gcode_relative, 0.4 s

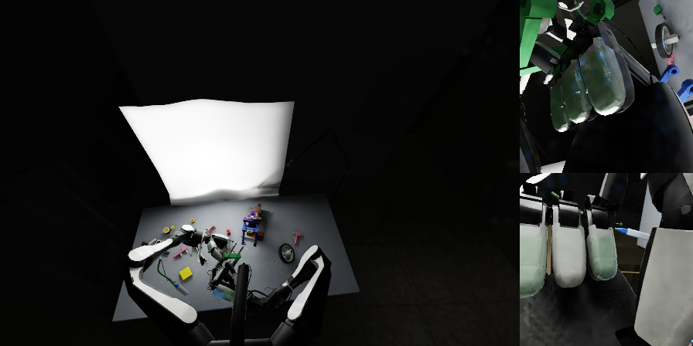R 216 109 235, 66 45 -60, 13 -86 -49, 25, tips 44 95 64, 48 49 73, 19 76 -1, 32 72 -13, 47 73 -29. L 245 103 250, -66 -45 61, 13 -86 -49, 9, tips 16 -88 63, 20 -55 69, 9 -76 -4, 27 -74 -14, 44 -77 -30. Camera -43 -41 1200, 63 -2 -78, -2 -100 1

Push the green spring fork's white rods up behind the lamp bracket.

T1 G91 G1 X6.8 Y4.6 Z-6.3 A0.0 B0.0 C0.0 S29.9
T1 M100 (thumb) 0.0 0.9 0.2
T2 G91 G1 X0.0 Y0.0 Z0.0 A0.0 B0.0 C0.0 S0.0
